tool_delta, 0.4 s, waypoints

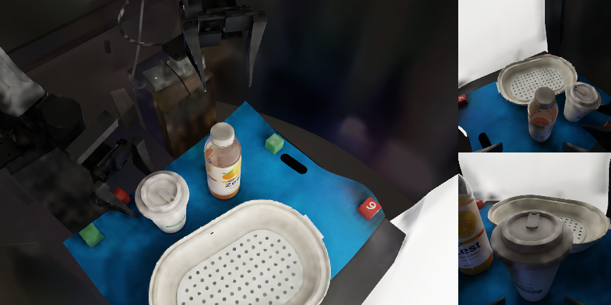R -158 627 296, 82 27 -51, -53 1 -85, 74. L -4 457 436, 14 45 -88, -99 0 -16, 74. Camera 670, 0 84 54, 100 0 0

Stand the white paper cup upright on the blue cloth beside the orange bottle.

R541498457501522500500 L499500500500501500499
